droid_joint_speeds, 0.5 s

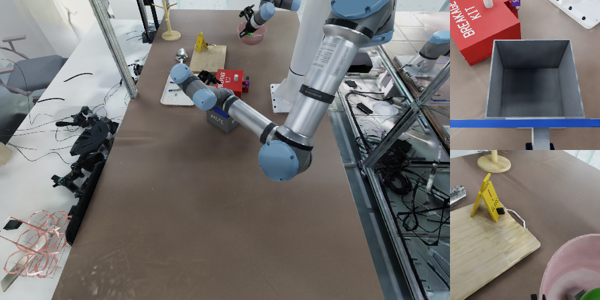R joints 12 -83 138 -131 67 125, 315 -398 189, 43 -52 -74, -66 -74 14, 5. L joints -56 -113 -97 -97 -153 77, 481 285 196, -28 -36 -89, -79 61 0, 15. Camera 377 1125 1005, 2 -58 -81, -100 -3 0

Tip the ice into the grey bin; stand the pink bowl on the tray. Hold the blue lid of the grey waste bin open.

[0.00, 0.00, 0.00, 0.00, 0.00, 0.00, 1.00, -0.01, 0.00, 0.05, -0.03, -0.06, 0.01, 1.00]
